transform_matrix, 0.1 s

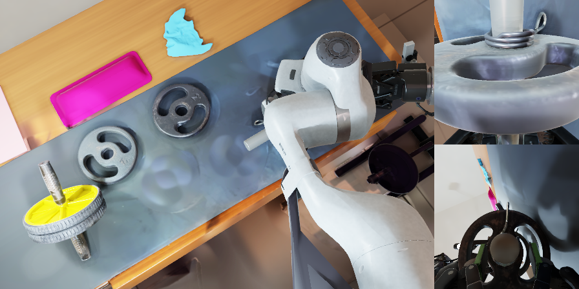R 553 -363 70, 60 74 -30, -43 -2 -90, 61. L 558 -242 66, 0 -9 -100, 100 0 0, 28. Camera 390 119 1005, 22 -14 -97, -53 -85 0
right matrix: 0.677 -0.430 0.597 0.553 -0.667 -0.016 0.745 -0.363 -0.311 -0.903 -0.297 0.070; gripper: 0.061
left matrix: 0.000 1.000 0.004 0.558 0.996 0.000 -0.086 -0.242 -0.086 0.004 -0.996 0.066; gripper: 0.028

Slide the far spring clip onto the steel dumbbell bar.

right matrix: 0.691 -0.428 0.583 0.529 -0.645 -0.001 0.764 -0.399 -0.326 -0.904 -0.277 0.085; gripper: 0.062
left matrix: 0.009 1.000 0.001 0.558 0.995 -0.009 -0.103 -0.243 -0.103 0.002 -0.995 0.068; gripper: 0.062
